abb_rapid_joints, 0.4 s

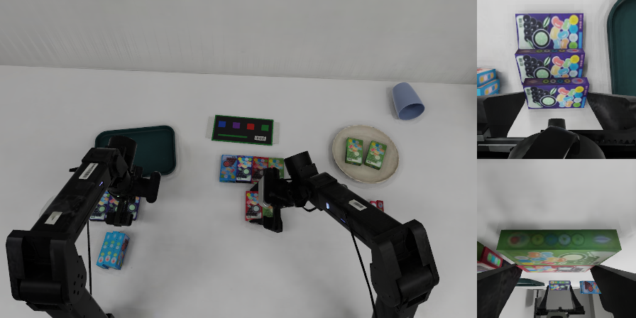R joints 25 112 74 -28 -39 -57, 348 -23 15, 0 72 -70, -100 0 0, 87. L joints -1 102 76 -60 -5 90, 336 314 27, 2 9 -100, 100 -2 2, 83. Camera 18 18 883, 48 1 -88, 4 -100 1
T_ROB_R: MoveAbsJ [25.2,112.1,74.5,-27.6,-39.1,-57.2], vmax, fine, tool0;
T_ROB_R: g_MoveTo 86.8;
T_ROB_L: MoveAbsJ [-0.8,102.3,75.9,-60.4,-5.3,90.2], vmax, fine, tool0;
T_ROB_L: g_MoveTo 83.0;

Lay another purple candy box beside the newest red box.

T_ROB_R: MoveAbsJ [25.2,110.9,74.3,-28.3,-38.5,-56.9], vmax, fine, tool0;
T_ROB_R: g_MoveTo 88.2;
T_ROB_L: MoveAbsJ [-0.9,102.4,76.9,-62.1,-5.2,90.2], vmax, fine, tool0;
T_ROB_L: g_MoveTo 76.0;
